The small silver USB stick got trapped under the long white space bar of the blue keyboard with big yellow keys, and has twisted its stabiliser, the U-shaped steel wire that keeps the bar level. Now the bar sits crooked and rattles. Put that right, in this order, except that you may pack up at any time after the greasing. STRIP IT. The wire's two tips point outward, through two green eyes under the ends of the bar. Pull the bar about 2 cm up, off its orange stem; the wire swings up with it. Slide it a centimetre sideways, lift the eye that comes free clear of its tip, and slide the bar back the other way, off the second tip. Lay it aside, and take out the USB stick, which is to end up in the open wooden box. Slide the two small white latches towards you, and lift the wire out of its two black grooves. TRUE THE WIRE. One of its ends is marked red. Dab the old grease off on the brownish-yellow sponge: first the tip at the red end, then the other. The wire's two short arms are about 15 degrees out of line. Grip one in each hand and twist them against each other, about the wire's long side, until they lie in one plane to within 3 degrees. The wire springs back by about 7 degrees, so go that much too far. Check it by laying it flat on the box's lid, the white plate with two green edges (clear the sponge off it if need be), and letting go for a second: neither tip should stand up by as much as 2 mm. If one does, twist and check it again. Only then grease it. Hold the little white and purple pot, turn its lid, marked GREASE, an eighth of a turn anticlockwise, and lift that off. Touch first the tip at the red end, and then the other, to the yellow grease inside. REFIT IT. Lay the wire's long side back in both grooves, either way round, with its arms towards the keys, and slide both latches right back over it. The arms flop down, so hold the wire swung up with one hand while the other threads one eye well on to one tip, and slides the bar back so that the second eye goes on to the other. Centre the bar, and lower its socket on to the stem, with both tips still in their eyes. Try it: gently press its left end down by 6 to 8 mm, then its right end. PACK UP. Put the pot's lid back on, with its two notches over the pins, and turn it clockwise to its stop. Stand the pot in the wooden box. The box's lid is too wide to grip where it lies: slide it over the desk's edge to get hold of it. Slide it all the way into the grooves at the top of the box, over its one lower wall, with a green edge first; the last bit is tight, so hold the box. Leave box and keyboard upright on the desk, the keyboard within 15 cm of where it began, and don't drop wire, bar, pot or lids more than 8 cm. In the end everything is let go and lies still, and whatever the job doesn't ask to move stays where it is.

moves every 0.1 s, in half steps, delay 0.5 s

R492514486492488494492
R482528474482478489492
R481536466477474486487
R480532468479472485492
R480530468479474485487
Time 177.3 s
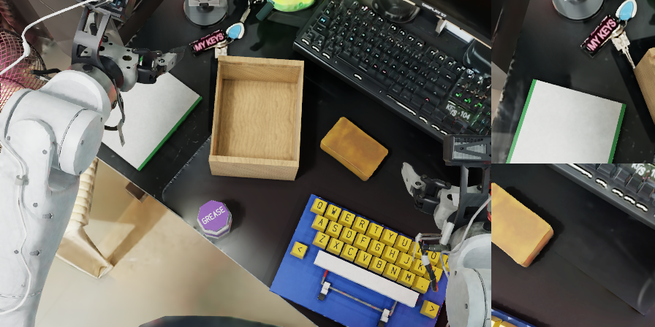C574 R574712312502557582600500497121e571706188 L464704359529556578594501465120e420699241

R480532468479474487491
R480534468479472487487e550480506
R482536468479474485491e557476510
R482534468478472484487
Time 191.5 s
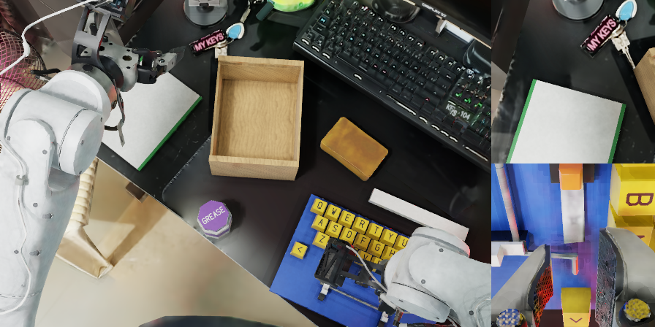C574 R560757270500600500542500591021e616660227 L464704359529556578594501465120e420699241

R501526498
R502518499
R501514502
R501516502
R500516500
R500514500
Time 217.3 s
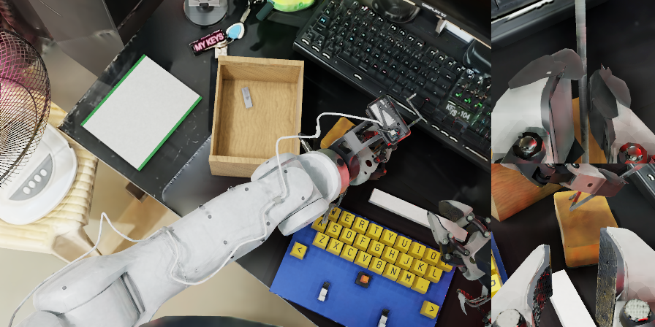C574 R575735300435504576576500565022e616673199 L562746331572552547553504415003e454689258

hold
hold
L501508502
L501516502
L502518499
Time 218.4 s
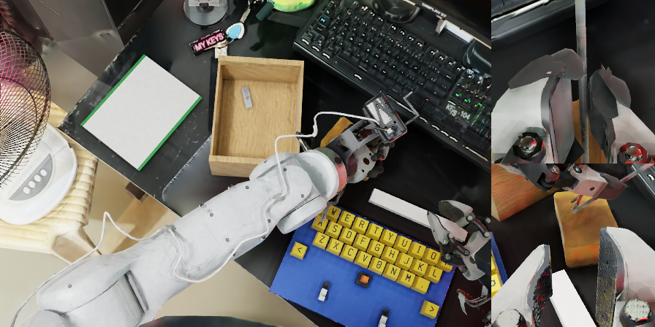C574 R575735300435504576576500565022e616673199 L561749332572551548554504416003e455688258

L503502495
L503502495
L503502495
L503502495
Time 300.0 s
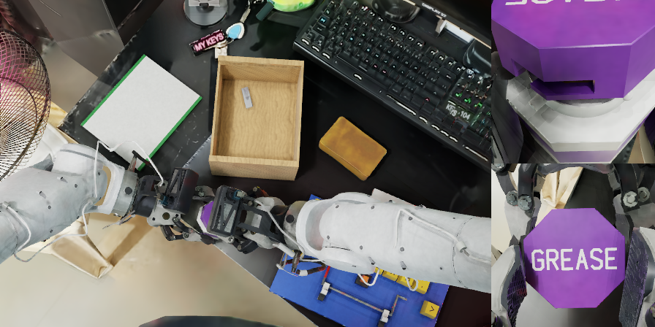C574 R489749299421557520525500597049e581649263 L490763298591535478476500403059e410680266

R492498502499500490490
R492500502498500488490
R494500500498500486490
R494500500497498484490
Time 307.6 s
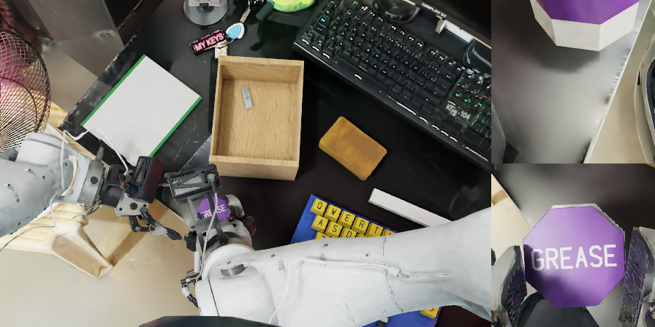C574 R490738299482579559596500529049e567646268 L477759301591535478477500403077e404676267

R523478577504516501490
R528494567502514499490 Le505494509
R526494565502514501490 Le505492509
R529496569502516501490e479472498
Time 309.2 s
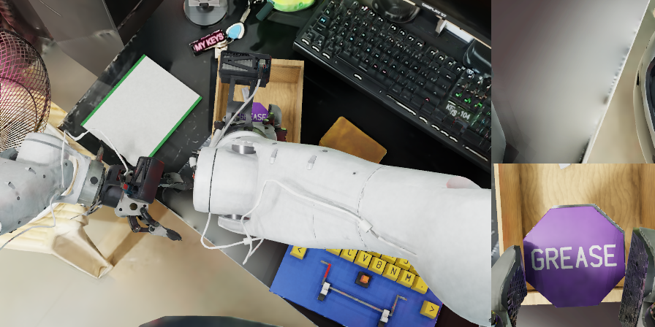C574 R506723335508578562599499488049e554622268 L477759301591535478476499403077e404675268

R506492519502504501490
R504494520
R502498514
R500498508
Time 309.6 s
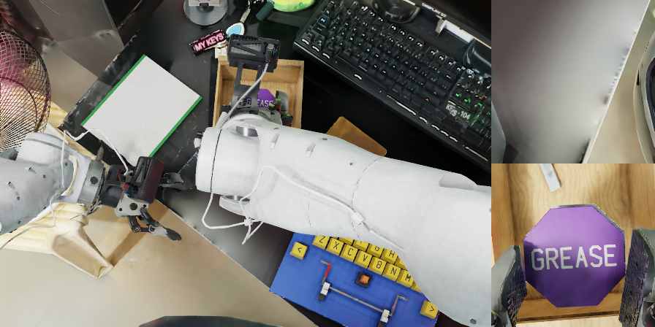C574 R508724339510578562599499484049e552622268 L477759301591535478476499403077e404675268

R497498503e489496499
R497498503e489496499
R497494505
R499496504
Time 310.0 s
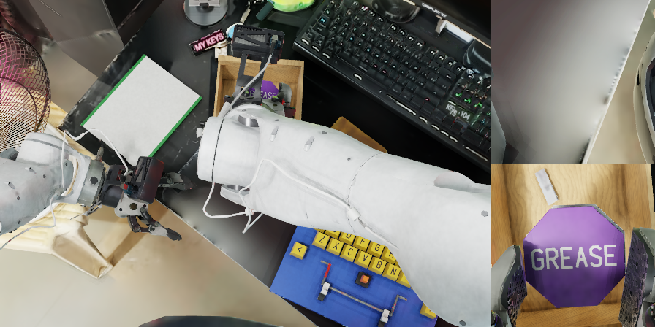C574 R510723343512578562598499482049e550622268 L477759301591535478476499403077e404675268

hold
hold
hold
hold
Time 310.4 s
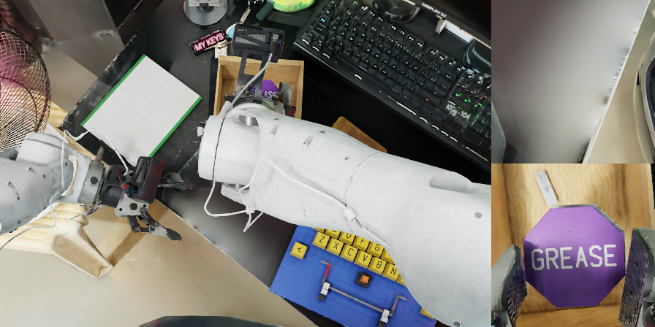C574 R510723343511578562598499483049e550622268 L477759301591535478476499403077e404675268

hold
R500530500500502500490
R500560500
R498580494498504501490
R498578494
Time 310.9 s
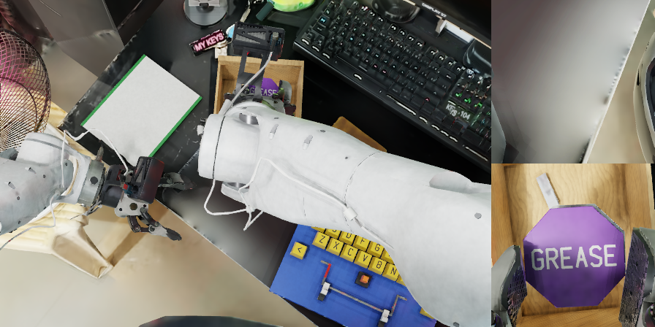C574 R509723343511577562598500483049e549623268 L477759301591535478476499403077e404675268

R499568496
R501556496e502554501
R501544498e504548501
R501538496
R501530498
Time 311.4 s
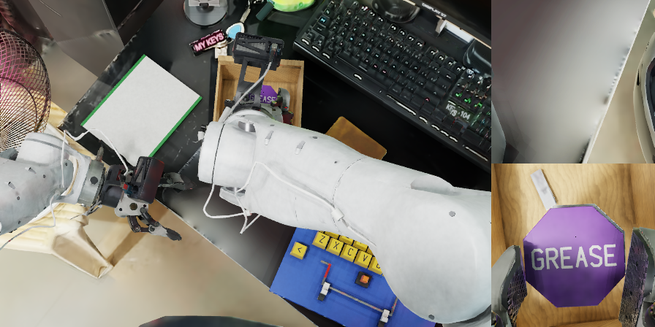C574 R509735344512577562598500480049e547631269 L477759301591535478476499403077e404675268

R499526498
R499522496
R499520496
R499518496
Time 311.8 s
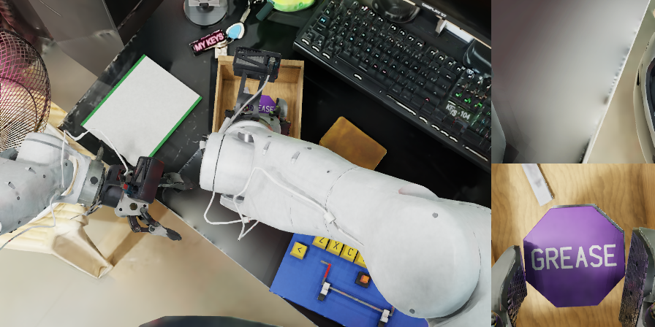C574 R509743344512577562598500481049e547639269 L477759301591535478476499403077e404675268

R499512496
R499514496
R499514498e506520498
R499512496500500500514e508518498
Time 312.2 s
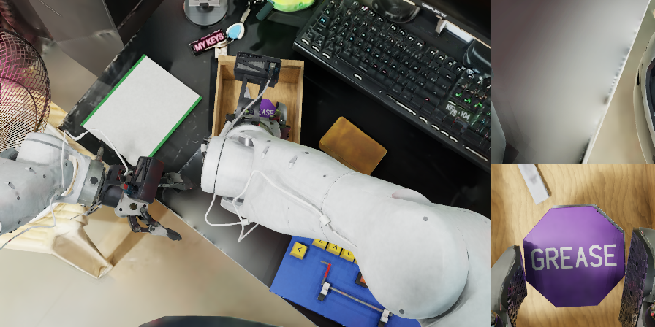C574 R509748344512577562598500480049e546643269 L477759301591535478476499403077e404675268

R501508496498502501510
R501504498500500500507
R501506496
R500506494
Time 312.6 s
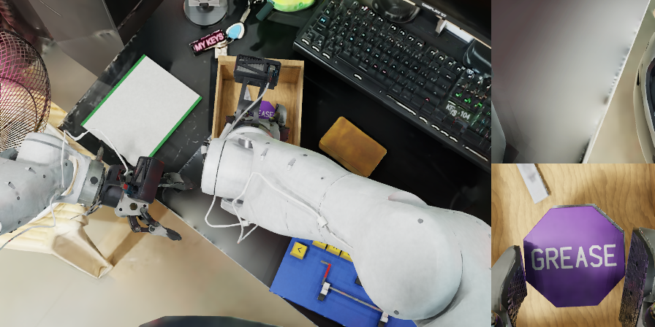C574 R509749344512577562598500481049e545645269 L477759301591535478476499403077e404675268

R500506494
R499504496
hold
hold
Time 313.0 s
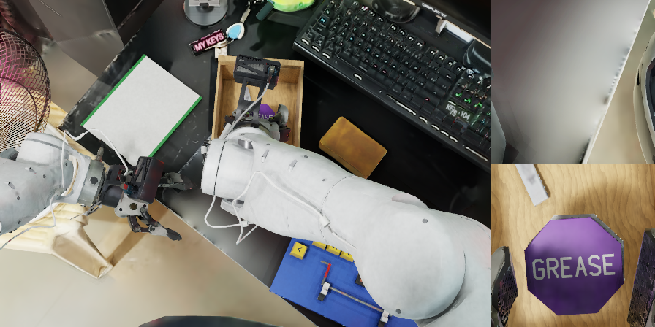C574 R509750344513577563598500480058e546647269 L477759301591535478476499403077e404675268

hold
hold
R499470498
R501440498
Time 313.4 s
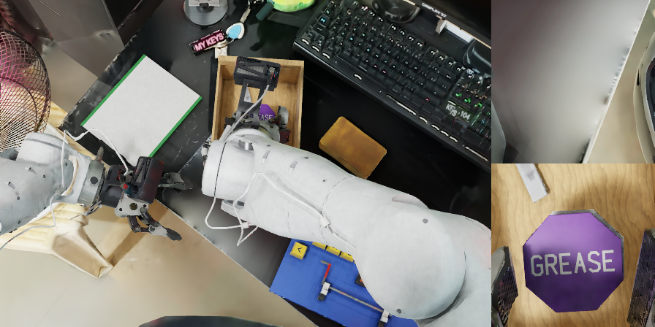C574 R509750344512577562598500481058e547646269 L477759301591535478476499403077e404675268

R504428505
R525454494497492497500 L525492486504504505493
R544478478493484496500 L551484474505504511493
R558488472490482495500 L567472467505506511495
R555492475489482493500 L567474465506506513491
R548498479489480493500 L565474468506506513492
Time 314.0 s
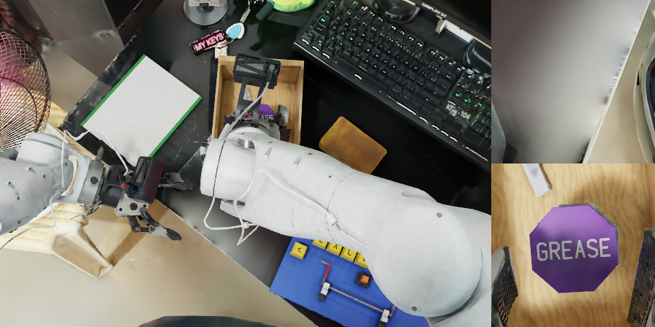C574 R509742343512577562598500481058e550640269 L477759301591535478476499403077e403674268

R544500480489480493500 L565474468505504511494
R531498491494488495500 L540482482504502505500
R534498488494488495495 L539488478502504508491
R543500477490482495495 L549494477504504513492
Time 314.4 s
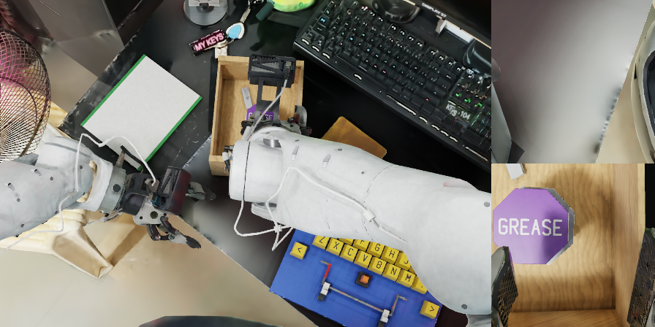C574 R518740338507581558600496494058e557631269 L489756295586545476473500404069e399671268

R556500473488480493500e539474490 L567484467505506511495
R558500476489480493500e541476490 L567488467505506511491
R556502473490482495500 L567492465506506513491
R556502473489480493500 L567492467506504513494
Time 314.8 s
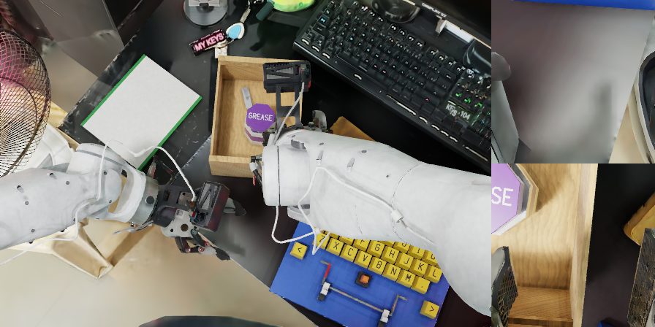C574 R524740334502584554600493506057e561625268 L498754290582553476472501404061e399670268

R556500473489480493500 L567492467506504513491
R559498474489480493500 L569496467506506513492
R558500472488480493500 L567496465505506511494
R559500474489480493495e529486487 L567498465504506513491
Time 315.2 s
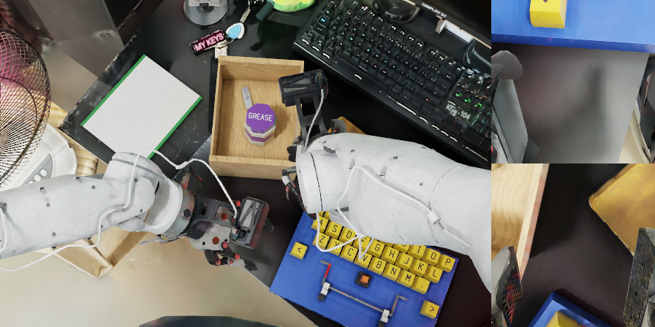C574 R534741328498588547597490522054e567620267 L511753284575561475468501405050e403671271

R557500474489480493495e531488486 L564500464504506513492
R555502473488482493500 L567500467506504513494
R555502475489482493500 L564504468507504515491
R555504475489482493500 L565502466504506513492
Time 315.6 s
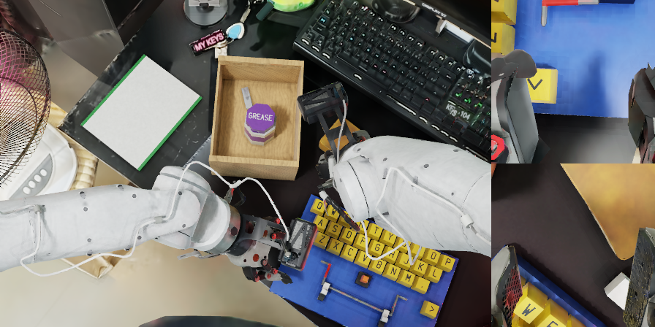C574 R544742322495592539592489538054e571616264 L524752277568569476465502406041e413673273

R556506473489480493500 L565502468504506513494e577518491
R535504485494488495500 L538502482505502509500e547516490
R538506487494490495500e519502494 L542500479502502508492
R542510481492482494500e521506494 L551506476504502513492
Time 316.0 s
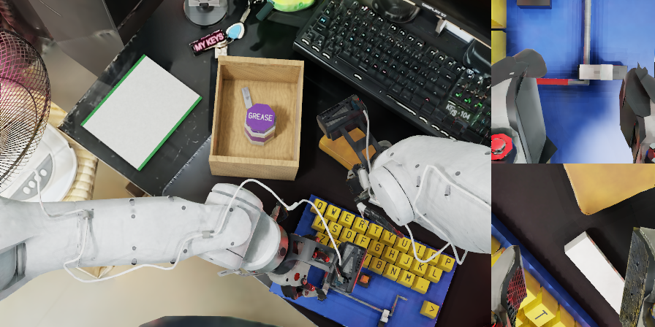C574 R553742317494595532585489551049e575614263 L536753271561576477463501407033e424675275

R553514476490482495500 L569502467504504513494
R556522473488478493495 L538502482504502507500
R564528470487476491495 L511502497
R550522479489482493500 L495504506
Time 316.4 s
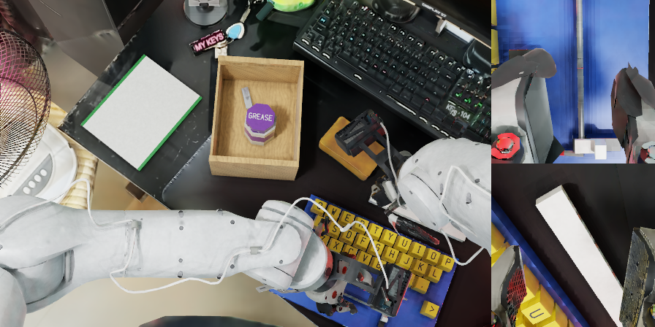C574 R561744313494597525578489562049e577613262 L546753266554581477460501408025e437678274

R546524478490484495500 L497502503
R546526480490480495500 L497502503
R547526477489482493500 L499502502
R528514489494490495500e514514498
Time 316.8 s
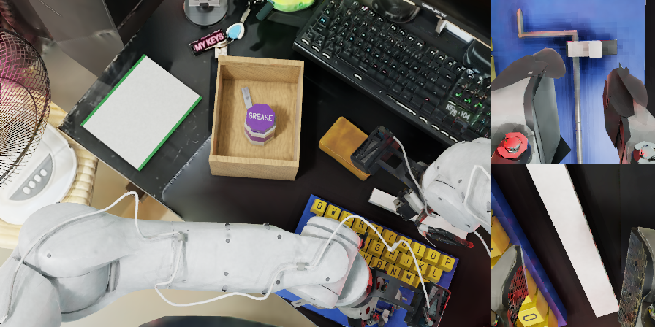C574 R570747307494599516566492574046e580615261 L556753261548585478458500409018e449678272

R522512491497492497500e516512497
R522512491495492497500
R522512489495492497500
R519510494497492497500
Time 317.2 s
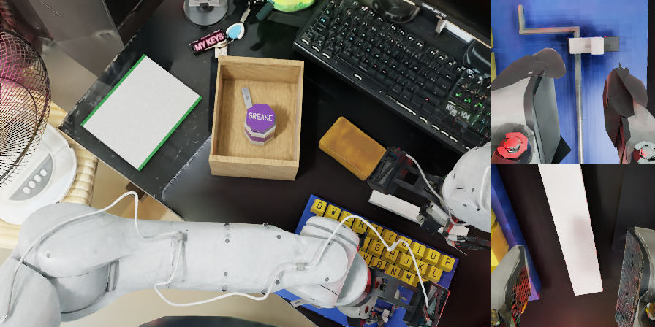C574 R579752302496600508555496584045e581618262 L556753261548585478458500409018e449678272

R517508493497494497500
R515508495498494499500
R513506496498494499500
R515506495497496497500
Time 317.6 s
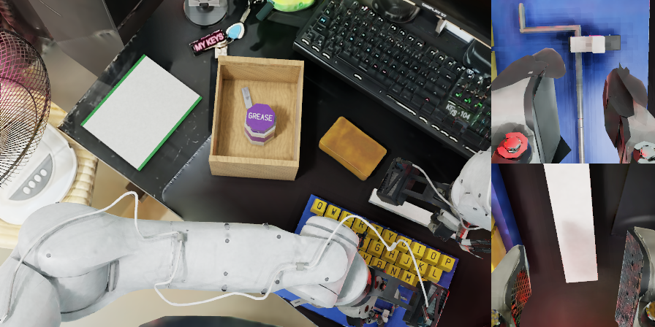C574 R584755300498600503548498588045e583621262 L556754261548585478459500409018e449678272

R515506493498496499500
R510504497
R506502500
R503500503
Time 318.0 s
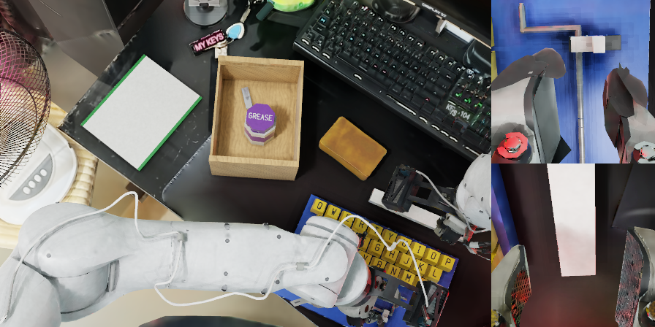C574 R587757298499600501544499590045e583623262 L556754261548585478459500409018e449678272

hold
hold
R501512502 L493518504502500506500
R500522500 L487534506503500510500
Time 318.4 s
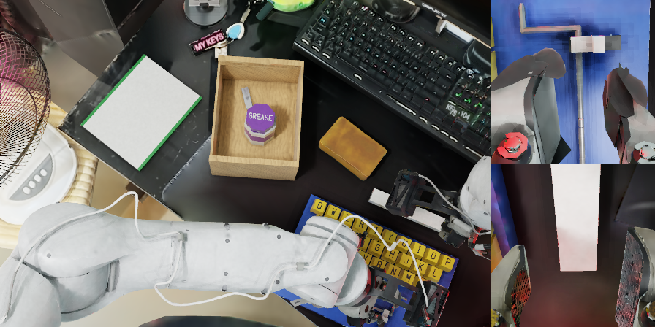C574 R588758297500600500542500591045e583624262 L556754261548585478459500409018e449678272

R496526499 L485536507503500510500
R496520501 L489530503502500508500
R497512503 L494516502
R499510502 L498514499
R497510505 L498516499
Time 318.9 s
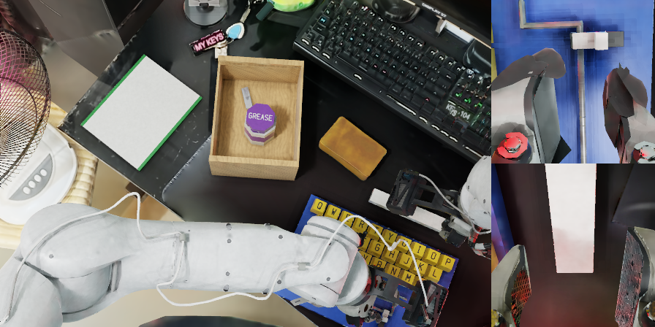C574 R589759297500600500542500591045e583625263 L555756262546586479459500409018e450678272

R497512503 L498518499
R497510503 L499516498
R499508502 L499512498
R499508502 L499512498
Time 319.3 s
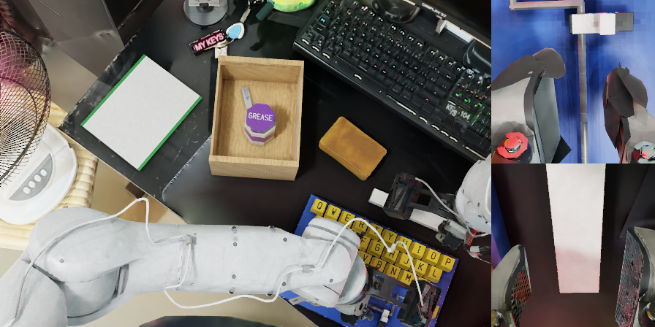C574 R588763297500600500542500591045e583628263 L553761263542589481459500409018e452678271

R499510502 L499512498
R499508502499500498468 L499508496498500501482
R499502504499500498468 L501502496498500501482
R499500502500498500479 L499502498500500500491
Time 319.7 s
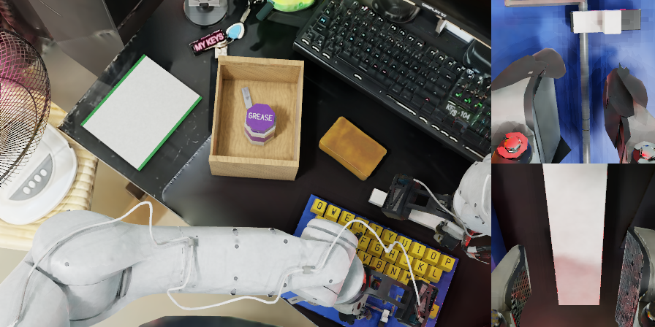C574 R588765297500600500542500591045e582630264 L553764263542589481459500409018e452679270

R499500502500498500490
R499500502502500499489
R501500502502500499489
R500500500
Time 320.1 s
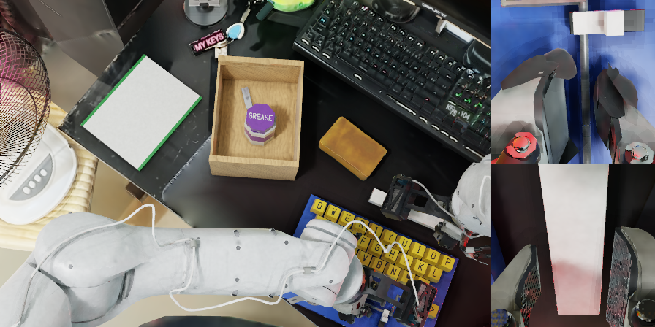C574 R588767297500600500542500591029e582631264 L553765263542589480459500409006e453679270

hold
hold
hold
R498474499 L499502498
